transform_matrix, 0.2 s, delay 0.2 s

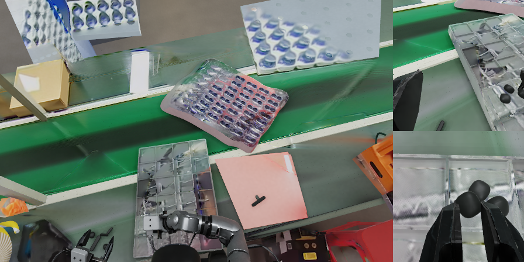R 194 140 61, -1 69 -72, 100 2 0, 16. L 161 288 199, 91 -32 -27, -32 -95 4, 80. Camera 63 -43 1138, 45 -2 -90, -7 -100 -1
right matrix: -0.017 1.000 -0.013 0.194 0.719 0.022 0.695 0.140 0.695 0.003 -0.719 0.061; gripper: 0.016
left matrix: 0.263 -0.321 0.910 0.161 -0.052 -0.947 -0.318 0.288 0.963 0.036 -0.265 0.199; gripper: 0.080

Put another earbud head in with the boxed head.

right matrix: -0.017 1.000 -0.011 0.191 0.721 0.020 0.693 0.141 0.693 0.004 -0.721 0.036; gripper: 0.000
left matrix: 0.262 -0.321 0.910 0.161 -0.053 -0.946 -0.319 0.288 0.964 0.035 -0.265 0.199
